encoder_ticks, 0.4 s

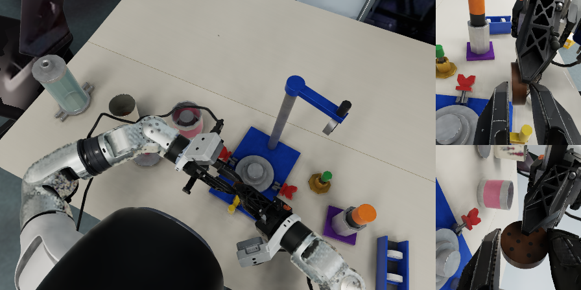R joints -27 -38 15 -11 -35 -48 32, 244 6 136, 23 94 -25, 6 25 97, 34. L joints -42 58 -30 -13 -53 19 -52, 249 21 138, 3 -96 -27, -99 -6 11, 17. Camera 92 -37 697, 34 21 -92, 52 -85 0
1742,1621,2215,1925,1652,1503,2409,34,1572,2712,1706,1904,1450,2269,1462,17

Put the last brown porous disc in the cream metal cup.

1741,1620,2216,1925,1653,1506,2410,28,1571,2712,1708,1907,1451,2268,1461,0
